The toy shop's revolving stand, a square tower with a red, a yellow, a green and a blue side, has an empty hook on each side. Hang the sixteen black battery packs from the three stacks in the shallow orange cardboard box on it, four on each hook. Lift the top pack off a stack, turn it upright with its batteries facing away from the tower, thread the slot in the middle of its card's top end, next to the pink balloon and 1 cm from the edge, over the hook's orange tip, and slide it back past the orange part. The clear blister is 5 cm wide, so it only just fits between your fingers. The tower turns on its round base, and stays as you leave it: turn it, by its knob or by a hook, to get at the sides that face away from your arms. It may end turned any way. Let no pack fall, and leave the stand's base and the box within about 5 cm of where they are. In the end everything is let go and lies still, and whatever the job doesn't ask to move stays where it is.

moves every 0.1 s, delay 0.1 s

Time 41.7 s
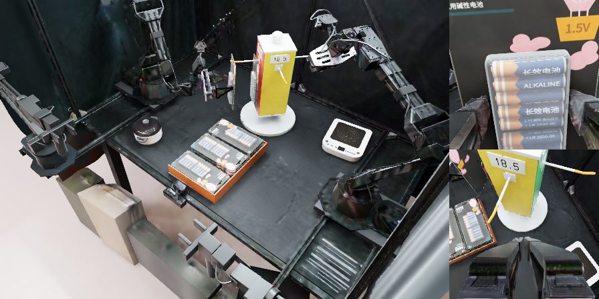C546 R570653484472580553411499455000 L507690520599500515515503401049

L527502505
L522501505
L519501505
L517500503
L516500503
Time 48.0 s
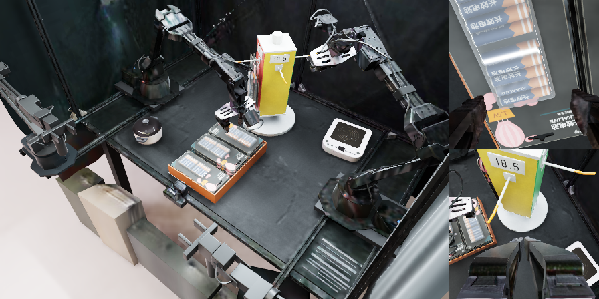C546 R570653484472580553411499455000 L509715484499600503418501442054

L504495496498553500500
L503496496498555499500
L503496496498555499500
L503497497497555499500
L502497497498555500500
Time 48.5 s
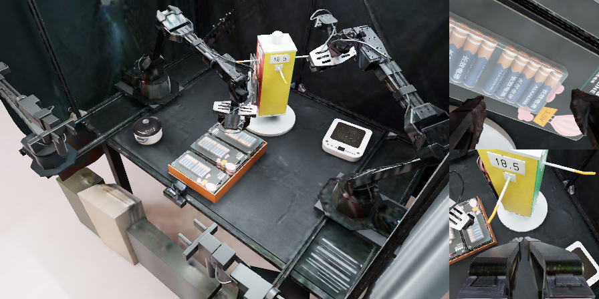C546 R570653484472580553411499455000 L509715483498600503402497521054

L501497497498555500500
L501497498498556499500
L501497497498556499500
L501496498498555500500
L500496499498555500500
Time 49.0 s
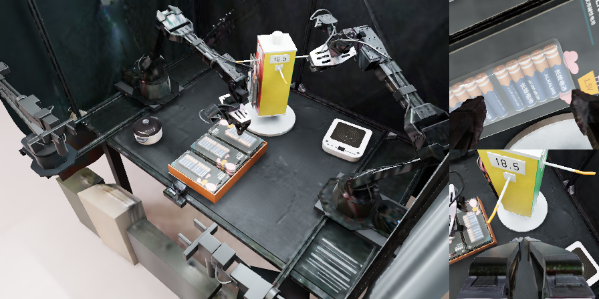C546 R570653484472580553411499455000 L509715483498600503457497590054

L499496498498556500500
L500496498498555500500
L499496499498555500500
L499496499498555500500
L500500500498535500500
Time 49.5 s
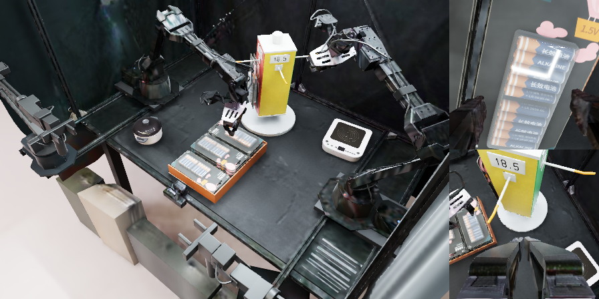C546 R570653484472580553411499455000 L509715483498600502544499590054

L501503500498514499500
L501505502
L502506502
L502506502
L502508502
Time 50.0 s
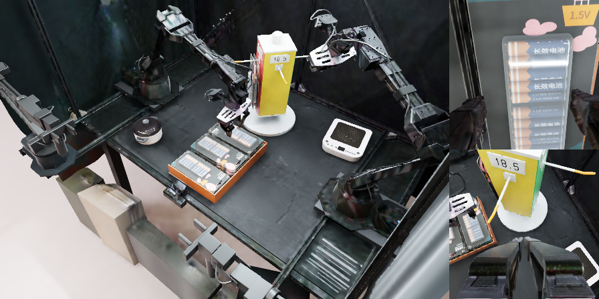C546 R570653484472580553411499455000 L509717483499600501562500579054

L501507502
L501505502
L501503502
L500502502
hold
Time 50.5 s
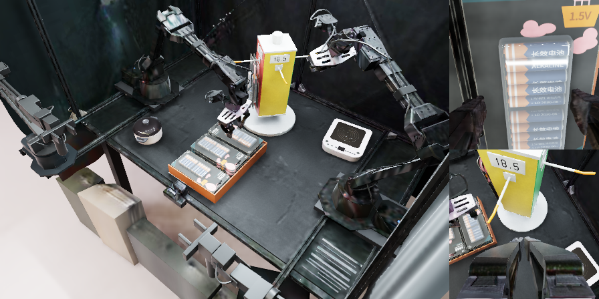C546 R570653484472580553411499455000 L509719483499600501562500579054

hold
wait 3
L501500501
L502501504
L502503504
L502503503
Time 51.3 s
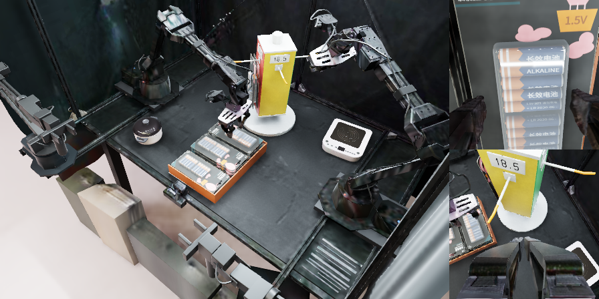C546 R570653484472580553411499455000 L510720484499600501562500578054

L501504501
L500506500
L500508500
L500509500
L500508500
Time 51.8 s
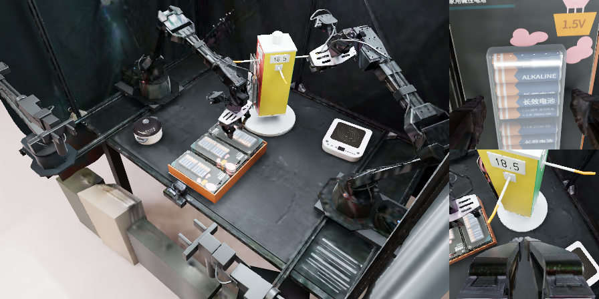C546 R570653484472580553411499455000 L510721485499600500562500579054

L500507501
L499507501
L500505500
L500503500
hold
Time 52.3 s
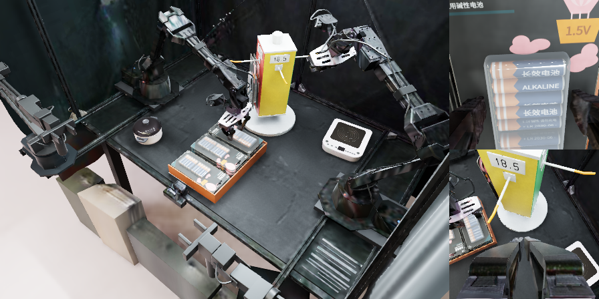C546 R570653484472580553411499455000 L510724485499600500562500578054

hold
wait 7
L500501500501501500482
L500501500501501500482
L500501500500501500488
L500501500500500501488
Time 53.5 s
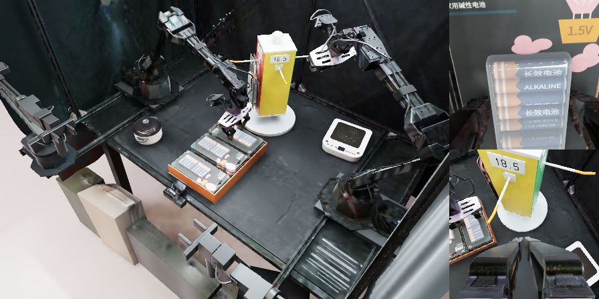C546 R570653484472580553411499455000 L510724485499600501562500578049

L500501500500500500488
L500495500
L500489500
L500477500
L501465499
L503459497
L504456496497500497490
L504466496498479497490
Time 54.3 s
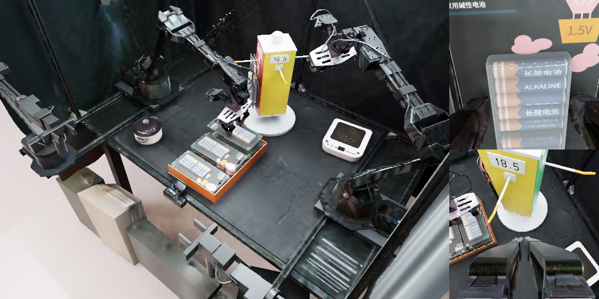C546 R570653484472580553411499455000 L509718486496600503562500578049

L504476496498459497490
L504483496498447496490
L503485496498445496490
L503485496498444496490
L503485496498445496490
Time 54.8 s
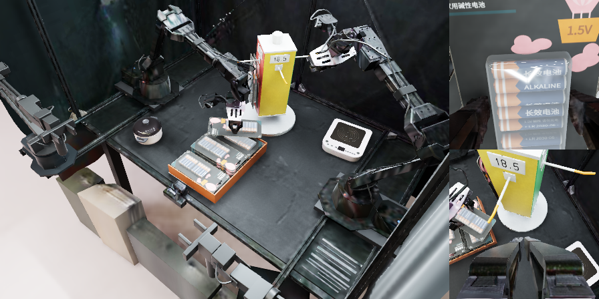C546 R570653484472580553411499455000 L509715485496600504507497600049

L503485495498445496490
L503485495498445496490
L503485495498445496490
L502485495498445497490
L502486494498444497490
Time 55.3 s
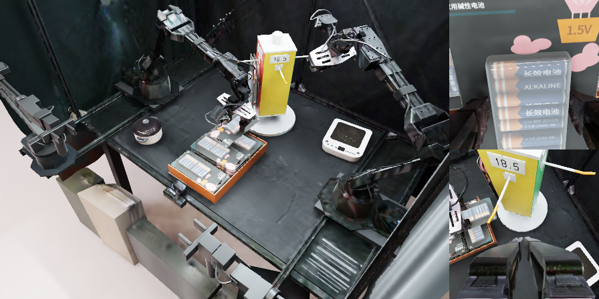C546 R570653484472580553411499455000 L510715486496600504426494567049

L503486494497444496490
L503487494498444496490
L503488495498445496490
L503488495498445497490
L503488494498445497490
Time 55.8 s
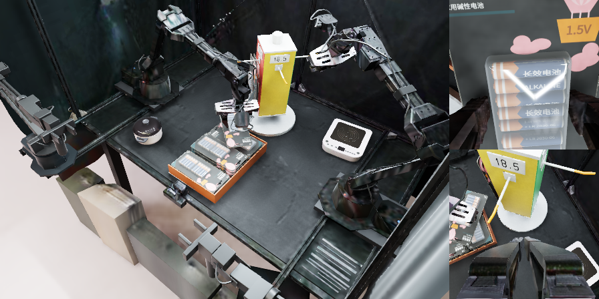C546 R570653484472580553411499455000 L510714486496600504403497475049

L499484498495461491490
L494480502494479485490
L489474505494489479490
L486472505494491478490
L485474506493491478490
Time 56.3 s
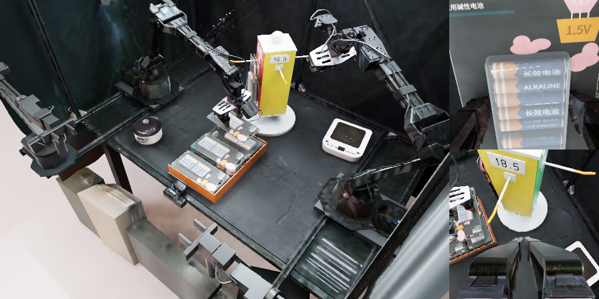C546 R570653484472580553411499455000 L508711489510599502427509432049

L486476508493491478490
L487476509493491477490
L486476508493492477490
L486477508493492478490
L487478509493493478490
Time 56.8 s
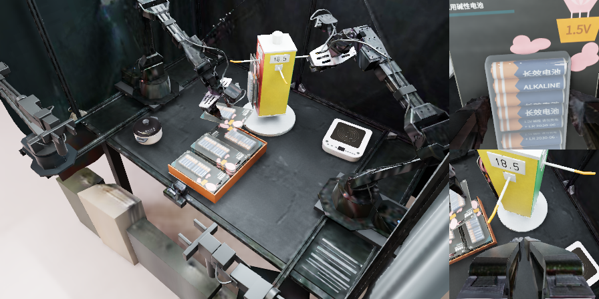C546 R570653484472580553411499455000 L501704494540592499445523420049

L488480511494493478490
L488480511494494478490
L489481511494494478490
L490482511493494478490
L491483512493494478490
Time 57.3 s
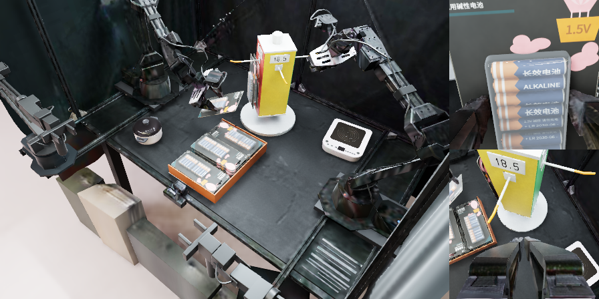C546 R570653484472580553411499455000 L495698500566575500466530411049

L492484513493495478490
L494486513494495478490
L495486513494495478490
L497487513494495478490
L498488514493494479490
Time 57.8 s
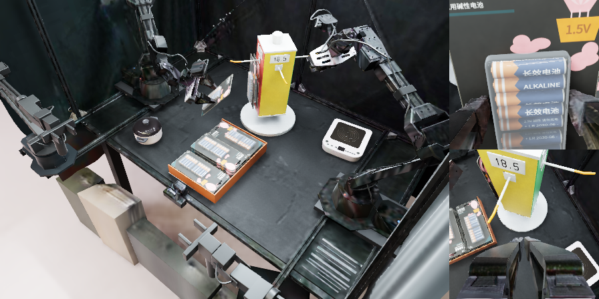C546 R570653484472580553411499455000 L492694507586552502487527405049

L501488514493494479490
L502489513493494479490
L505492514493494479490
L507493513493494479490
L510494513493494479490
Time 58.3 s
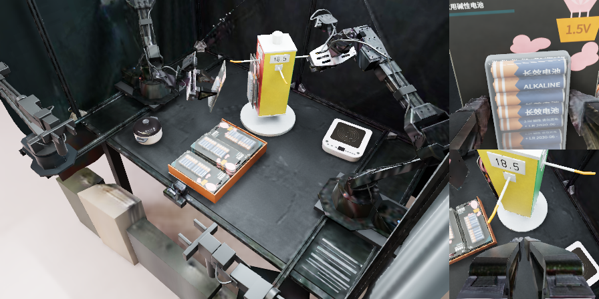C546 R570653484472580553411499455000 L493690514597525509505515401049

L510495512494495481490
L508496509496496487490
L508497505499498492490
L509498502499499495490
L510499502500500496490
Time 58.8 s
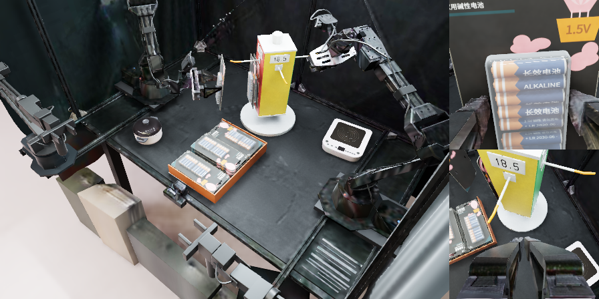C546 R570653484472580553411499455000 L496689518599506514514505401049

L509499502500500496490
L509498501499500496490
L509498501499500496490
L507498501499500497490
L504498500
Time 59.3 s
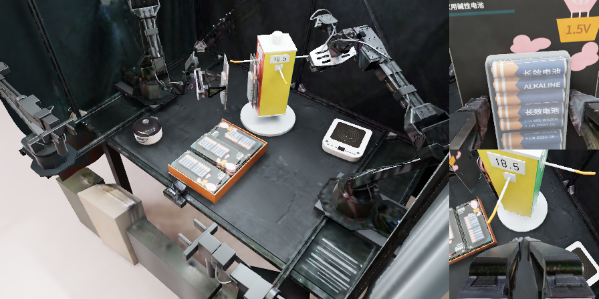C546 R570653484472580553411499455000 L500689520599503515515503401049

L502498498
L501498498
L501498498
L501498498
L501498499
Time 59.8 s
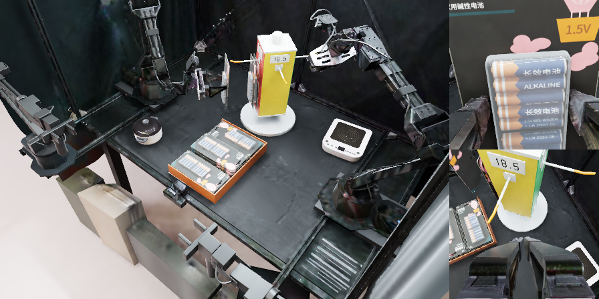C546 R570653484472580553411499455000 L500689520599502515515502401049

hold
hold
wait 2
L503500500500500499490
L507500499
L511500500
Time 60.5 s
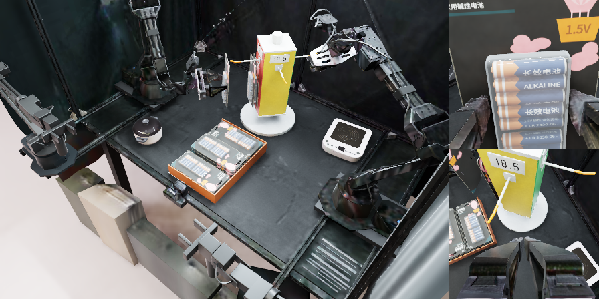C546 R570653484472580553411499455000 L501689520599501515515502401049

L513501501
L514503501
L515505501
L520504501
L523502502
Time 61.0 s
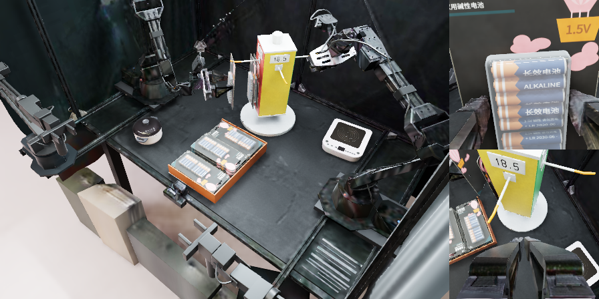C546 R570653484472580553411499455000 L507690521599500515515502401049

L518501502
L516501501
L515500499
L515500500
L513500501
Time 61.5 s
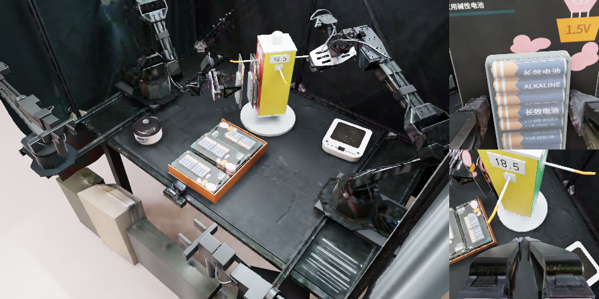C546 R570653484472580553411499455000 L514690522599501515515502401049

L511499500
L510499499
L509500499
L509499499
L508500500
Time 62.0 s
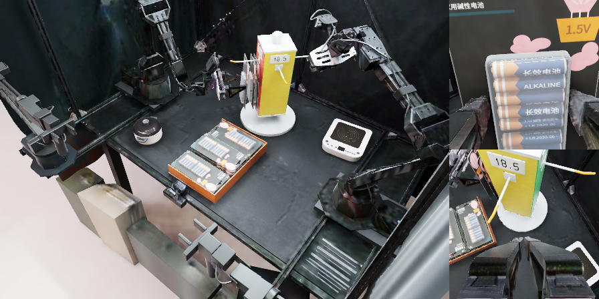C546 R570653484472580553411499455000 L519691523599501515515503401049

L506499500
L503499499
L501499499
hold
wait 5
L501499500500499500514
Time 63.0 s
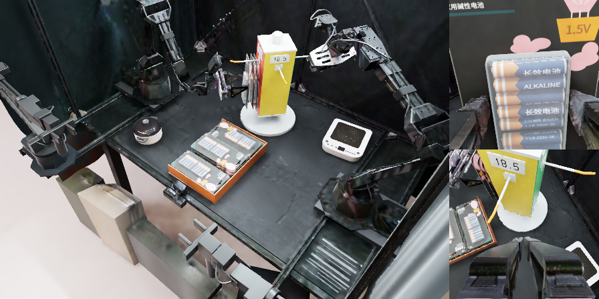C546 R570653484472580553411499455000 L520691523599501515515502401049

L500499500501499500507
L500500500501500500505
hold
hold
hold
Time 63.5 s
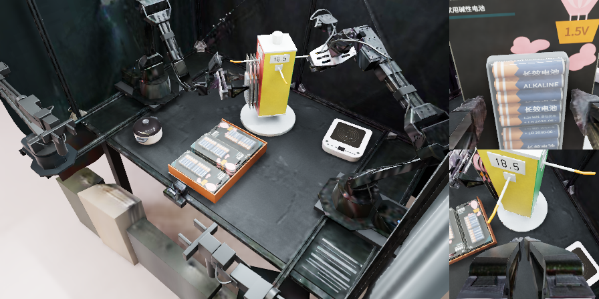C546 R570653484472580553411499455000 L521690522599501515515502401054

L491501499
L483501497
L476502495501501503500
L474501494502502506500
L480504493505504512500
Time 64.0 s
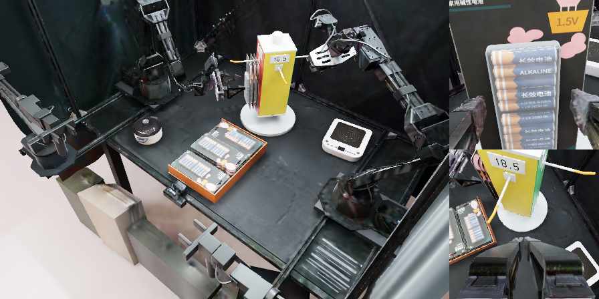C546 R570653484472580553411499455000 L516690521599502515515504401054

L486506492507505517500
L490508490507506520500
L491508487506507520500
L493507483505508519500
L494507481504508519500
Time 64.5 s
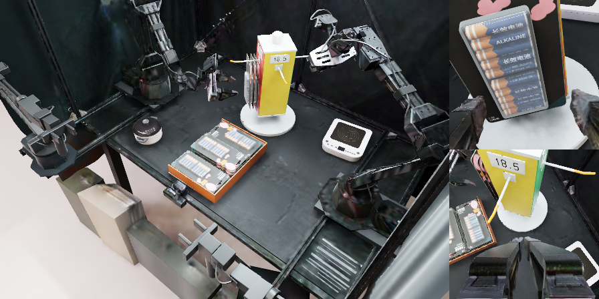C546 R570653484472580553411499455000 L511693518596526509504520402054

L495507481504508519500
L496508480504508519500
L498508480504507519500
L499508481504507519500
L499508481503507519500
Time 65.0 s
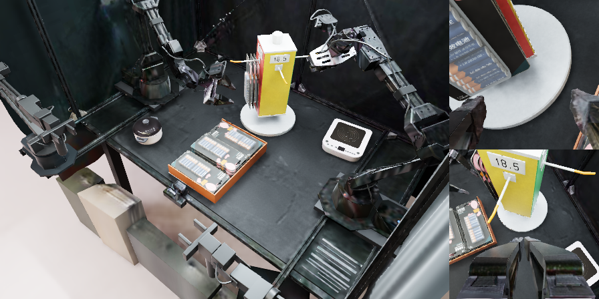C546 R570653484472580553411499455000 L509698510585553502484530406054

L499510480503507520500
L500511479503507520500
L501512479503507519500
L501512478502508519500
L502512478502508519500
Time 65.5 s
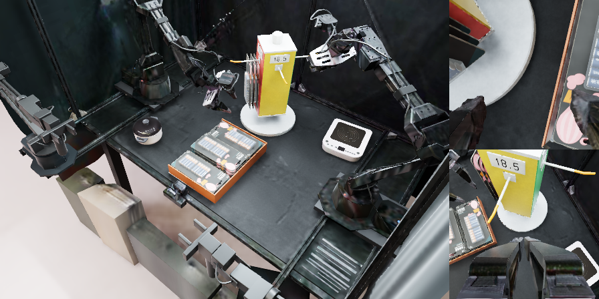C546 R570653484472580553411499455000 L508703502566575499463532413054

L502511479502508519500
L502510479502508519500
L502510480502508519500
L502510480502508518500
L503509480502508518500
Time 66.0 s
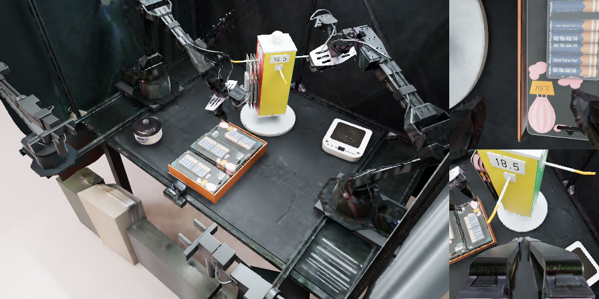C546 R570653484472580553411499455000 L508709494540592499441524423054

L503508480502508518500
L504508480502508518500
L504507480501508518500
L504507481501509518500
L504506482501508517500
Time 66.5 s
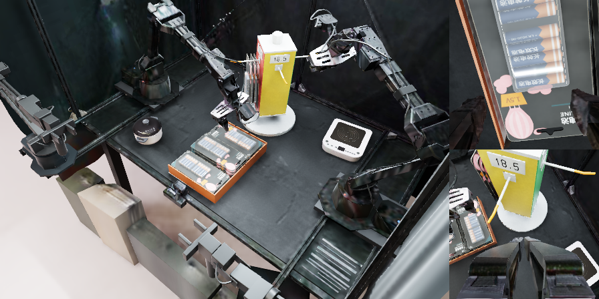C546 R570653484472580553411499455000 L509715487511599501425509434054

L504502487500505511500
L503498492499522505500
L503495495497541501500
L503494495497552500500
L503493496497554499500
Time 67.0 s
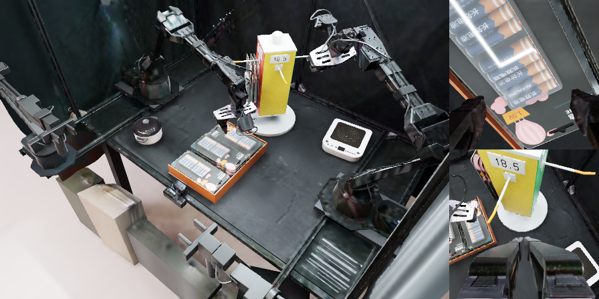C546 R570653484472580553411499455000 L509718484497600504405499469054

L503494496497554499500
L502493496497554499500
L502493496497555499500
L502494496497555499500
L502494496497554499500
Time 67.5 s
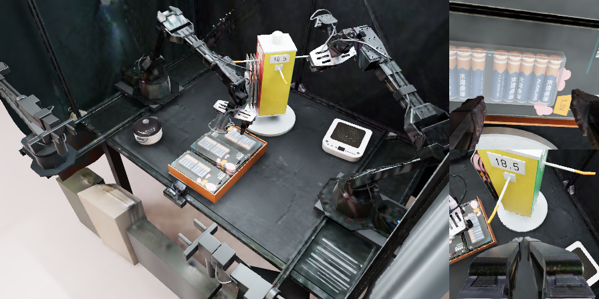C546 R570653484472580553411499455000 L509718483497600503417496556054

L501494497497554499500
L501494497498554499500
L500494498498555500500
L500494498498554500500
L500494498498554500500
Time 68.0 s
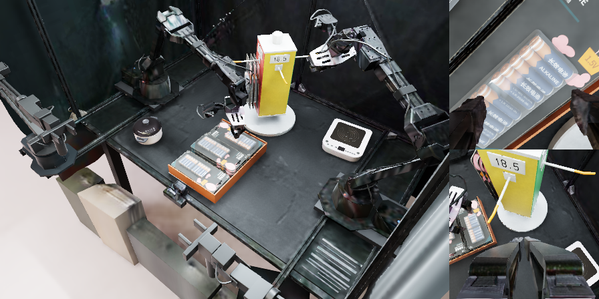C546 R570653484472580553411499455000 L509718483498600503493497600054

L500494498498554500500
L500494498498554500500
L500498499498533500500
L501502499498513499500
L501504500498502499500
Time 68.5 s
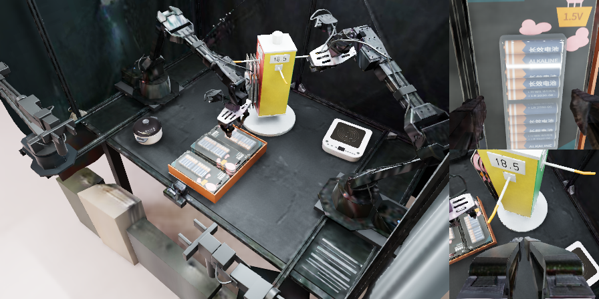C546 R570653484472580553411499455000 L509718483498600503561499579054

L501506501
L501507502
L501508503
L501508502
L500505501
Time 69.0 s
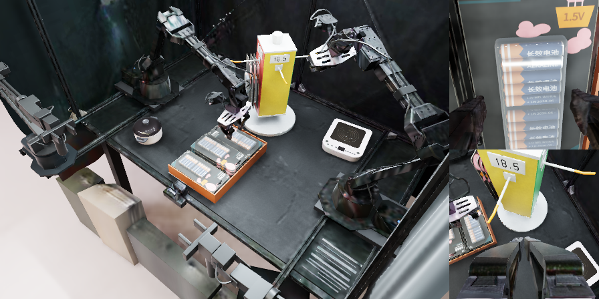C546 R570653484472580553411499455000 L509721483499600502563499578054

L500502501
hold
hold
hold
hold
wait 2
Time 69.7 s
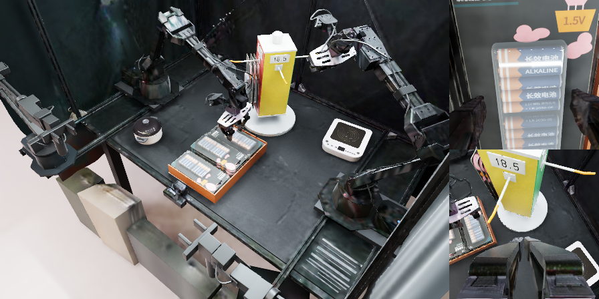C546 R570653484472580553411499455000 L509723484499600502562499578054

L500497499
L499497499
L500498500
L500498499
L500498500
L500498500
L500498500
L500498499
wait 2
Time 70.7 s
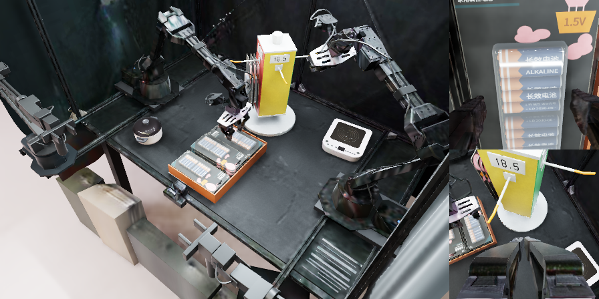C546 R570653484472580553411499455000 L509723484499600501562500578054

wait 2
L502500501
L502501501500501500500
L502502501
L502503501
L502506501
L502509502
L501512502
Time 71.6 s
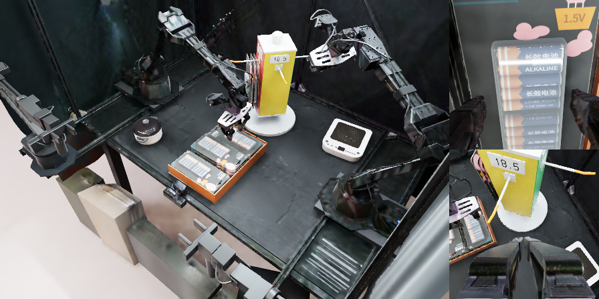C546 R570653484472580553411499455000 L510723483500600501563500578054

L500513502
L500514503
L500515503
L499515503
L499513503
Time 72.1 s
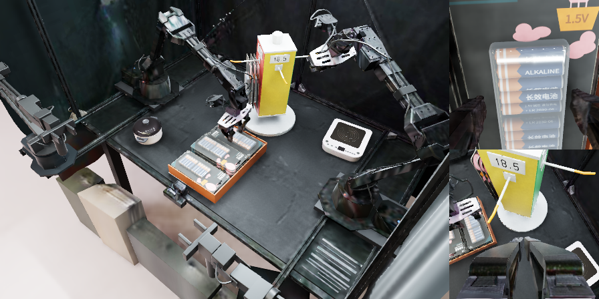C546 R570653484472580553411499455000 L510724483500600500563500578054

L499512503
L499510503
L499510503
L499509503
L499509503
L500507503
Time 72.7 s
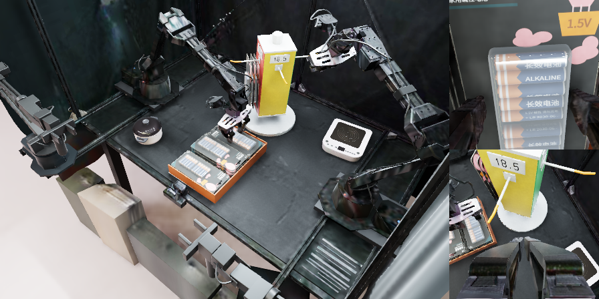C546 R570653484472580553411499455000 L510726484500600501563500578054

L500504501
hold
hold
hold
L500500500500500500482
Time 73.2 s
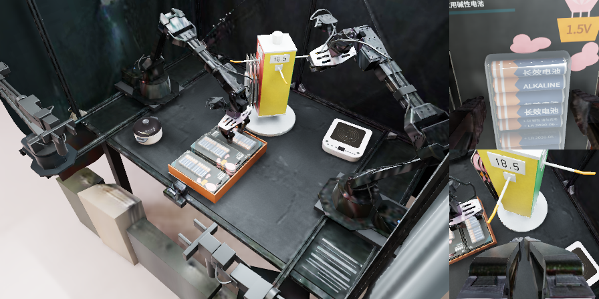C546 R570653484472580553411499455000 L510727484499600501563500578054

L500500500500500500482
L501500500500500500488
L500500501500500500488
L500501501500500500488
R501500504 L500496500
R502499507500499500500 L500491501
R504499512 L500482500
R505497515500499500500 L501473499
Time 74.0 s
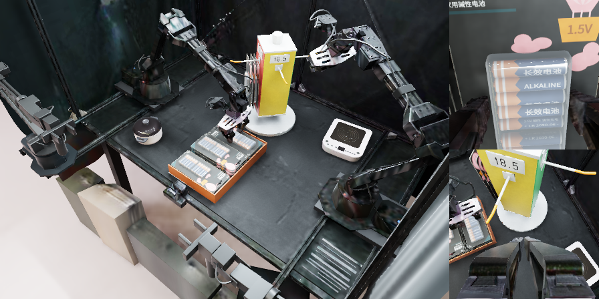C546 R571654485472581552411499454000 L509727484498600502563500578049

R505495519500498500500 L502463498
R506495521 L504455497497500497490
R507495523500498500500 L504456496497500497490
R507495524500498501500 L504460497497500497490
R507495525500497501500 L503471497498477497490
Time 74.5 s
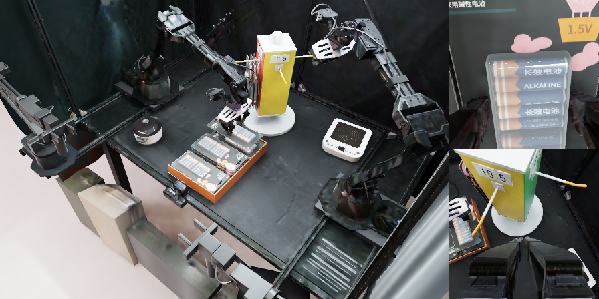C546 R573653494471581551412500452000 L509718485496600503563500578049

R508494526501497501500 L503479496498453497490
R507494525501497501500 L503484496498439497490
R507494525 L503485496498436497490
R506494524501497501500 L503486496498436497490
R506494524501497501500 L502486496498436497490
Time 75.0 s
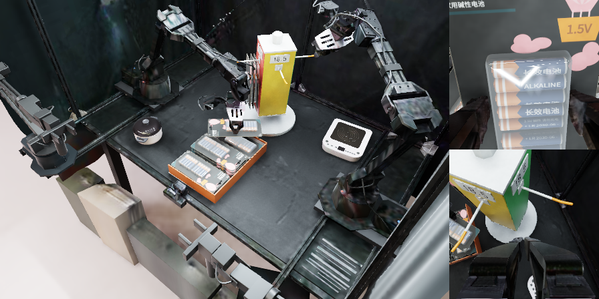C546 R577652505469581550415499448000 L509715485496600503489496599049

R506494524501497501500 L503487496498437497490
R506494523 L503487495498437497490
R505494522501497501500 L503487495498436497490
R504494522501497501500 L503488495498436497490
R504494521501497501500 L502487495498436497490
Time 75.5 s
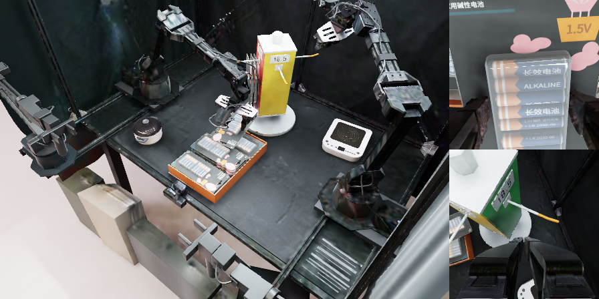C546 R579652514467581548417499445000 L510714485496600503414495551049

R504495521501497501500 L502488496499436497490
R503494520501497501500 L503488495498436497490
R503495520501497501500 L503488495498437497490
R502495519502497501500 L504488495498436497490
R502495518502497501500 L504489495498436497490
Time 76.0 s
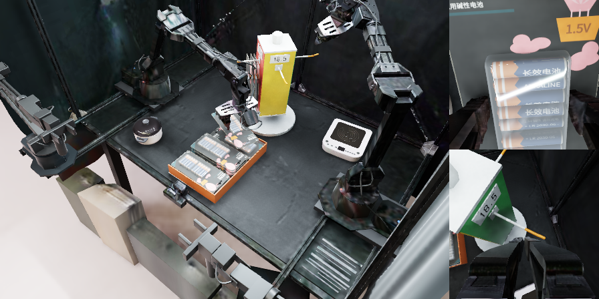C546 R581653525464581546419498441000 L510714485496600504418499443049

R501495518502497501500 L499485500497457491490
R501495517502497501500 L494482505496478485490
R501495516502497501500 L487477509496490480490
R502496516502497501500 L483474509495492478490
R501496515502497501500 L481476511495493477490
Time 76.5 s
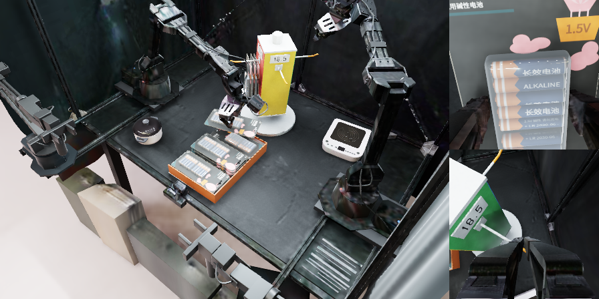C546 R581654534462581545422498437000 L508711489510599503459507409049

R501496514502497501500 L482477512496493477490
R501496512502497501500 L483479514496493477490
R501496511502497501500 L483479514496493477490
R501496509 L483480514495494477490
R500497508502498500500 L484481514495495477490
